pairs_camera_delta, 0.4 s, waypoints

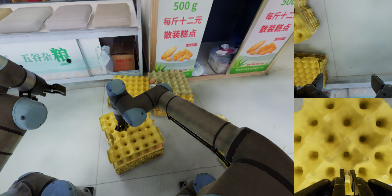R -118 162 785, 0 66 75, -39 69 -61, 13. L -433 -18 679, -1 24 97, -100 5 -2, 87. Camera 920, 0 -67 -74

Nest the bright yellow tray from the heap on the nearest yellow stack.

R: position x=+0 y=+21 z=+23 grip=-12 | L: grip=+1
